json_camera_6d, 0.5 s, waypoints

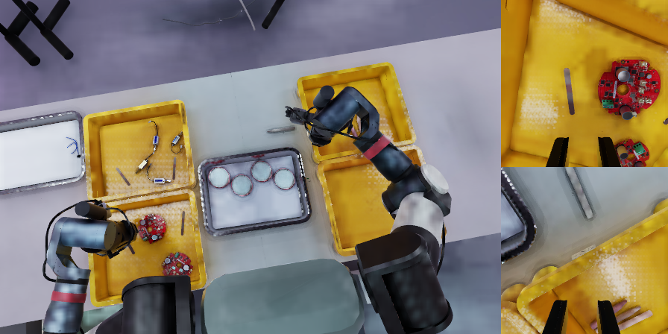R 216 -117 1109, -1 8 100, 30 -95 8, 22. L -377 215 1048, 2 26 97, 88 -47 11, 20. Camera 1168, -1 -26 -97
{"right": {"position": [0.216, -0.117, 1.109], "rotation": [-0.955, -0.297, 0.018, 0.297, -0.952, 0.077], "gripper": 0.022}, "left": {"position": [-0.377, 0.215, 1.048], "rotation": [-0.478, -0.847, 0.234, 0.878, -0.466, 0.107], "gripper": 0.020}}

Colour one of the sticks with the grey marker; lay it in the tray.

{"right": {"position": [0.141, -0.150, 1.171], "rotation": [-0.985, 0.169, -0.031, -0.170, -0.984, 0.045], "gripper": 0.020}, "left": {"position": [-0.389, 0.236, 1.051], "rotation": [-0.545, -0.809, 0.220, 0.839, -0.527, 0.138], "gripper": 0.020}}
